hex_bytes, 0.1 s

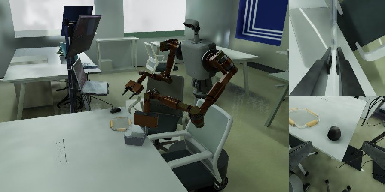R -156 783 2153, -61 57 -55, -72 -12 68, 84. L 8 837 1559, -4 99 12, 97 6 -22, 6. Camera 896, 0 34 94, 100 0 0

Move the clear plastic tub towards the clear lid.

81C7D783282F7E07DC0337FC7FF804800800800FFF
